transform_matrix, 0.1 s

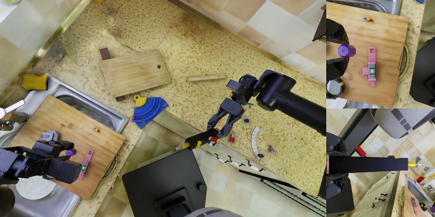R 277 -212 136, -54 77 -34, 76 26 -60, 32. L 416 330 123, -3 -11 -99, -78 63 -5, 26. Camera 363 79 799, 13 -20 -97, -36 -92 14
right matrix: 0.375 0.756 -0.536 0.277 0.574 0.265 0.775 -0.212 0.728 -0.598 -0.335 0.136; gripper: 0.032
left matrix: -0.630 -0.776 -0.032 0.416 -0.769 0.629 -0.112 0.330 0.107 -0.046 -0.993 0.123; gripper: 0.026

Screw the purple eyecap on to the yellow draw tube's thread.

right matrix: 0.376 0.756 -0.536 0.276 0.573 0.265 0.776 -0.210 0.728 -0.599 -0.333 0.136; gripper: 0.000
left matrix: -0.615 -0.787 -0.037 0.413 -0.775 0.613 -0.151 0.320 0.142 -0.064 -0.988 0.129; gripper: 0.000
